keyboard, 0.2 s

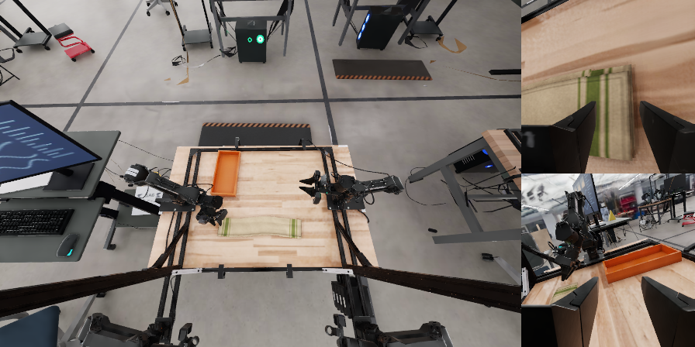R 199 819 315, -98 4 19, 19 26 95, 35. L -257 978 143, 29 76 -58, -91 40 6, 36. Camera 1029, -1 91 42, 100 2 0

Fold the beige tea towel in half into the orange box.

R> d4 r2 w1 k1 j2 L> d1 s1
